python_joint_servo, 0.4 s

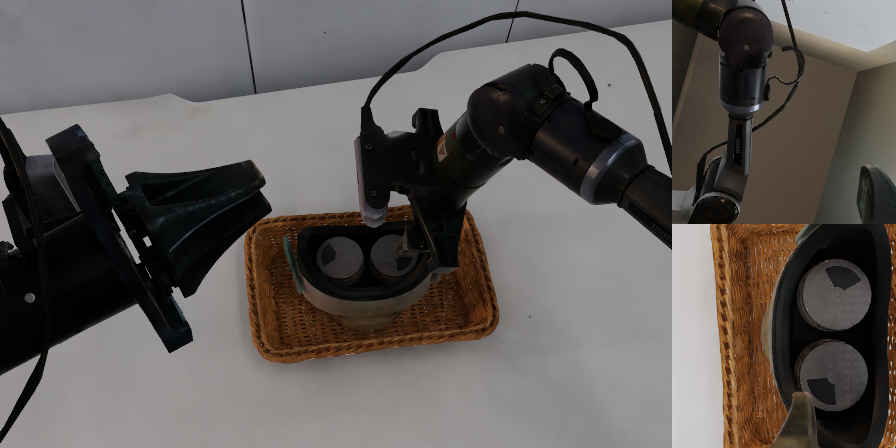R joints 28 104 -90 10 64 -60, 362 -83 228, 14 30 -94, 98 -14 11, 66. L joints -9 64 -66 -90 63 -24, 240 72 535, 31 -95 3, 32 13 94, 14. Camera 8 62 926, 46 -10 -89, -21 -98 0
right.servo_j([0.486, 1.821, -1.571, 0.178, 1.112, -1.052])
right.gripper.move(0.066)
left.servo_j([-0.161, 1.124, -1.144, -1.566, 1.094, -0.420])
left.gripper.move(0.014)

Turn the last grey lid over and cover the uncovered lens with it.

right.servo_j([0.494, 1.807, -1.553, 0.175, 1.112, -1.042])
right.gripper.move(0.067)
